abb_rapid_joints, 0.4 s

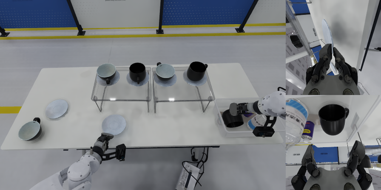R joints 32 -27 -55 -87 -156 -15 -34, 497 -441 145, 38 -2 -92, 4 100 0, 112. L joints 77 -34 -35 -110 124 -4 -33, 415 214 60, 82 -22 -53, -51 13 -85, 4. Camera 157 31 780, 57 1 -82, -1 -100 -2
T_ROB_R: MoveAbsJ [32.3,-27.2,-55.0,-87.0,-156.3,-15.1,-34.1], vmax, fine, tool0;
T_ROB_R: g_MoveTo 112.3;
T_ROB_L: MoveAbsJ [76.6,-33.6,-34.9,-110.4,123.9,-3.7,-33.0], vmax, fine, tool0;
T_ROB_L: g_MoveTo 3.5;

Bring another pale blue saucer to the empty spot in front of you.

T_ROB_L: MoveAbsJ [73.9,-40.8,-31.9,-110.0,127.7,-8.2,-35.5], vmax, fine, tool0;
T_ROB_L: g_MoveTo 0.0;
